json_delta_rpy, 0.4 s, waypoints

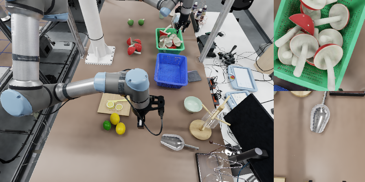R 434 -835 332, 10 -6 -99, -1 -100 5, 52. L 737 73 251, 0 -1 -100, 94 35 0, 51. Camera 420 -1130 1011, -3 57 -82, 100 6 1

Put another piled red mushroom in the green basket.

{"right": {"position": {"x": -0.1, "y": 0.1, "z": 0.1}}, "left": {"position": {"x": -24.0, "y": 0.4, "z": 17.9}, "grip": 0.59}}
